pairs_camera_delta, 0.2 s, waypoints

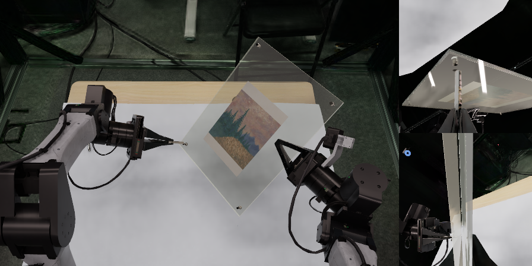R 176 26 705, -61 -64 47, 57 6 82, 5. L -78 21 808, 93 15 33, 17 -98 -5, 5. Camera 849, -1 -50 -86

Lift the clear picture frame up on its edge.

R: rotation rx=-0.1 ry=-0.1 rz=+0.1 grip=-5 | L: position x=+1 y=+4 z=+1 rotation rx=-0.2 ry=-0.1 rz=+0.4 grip=-4
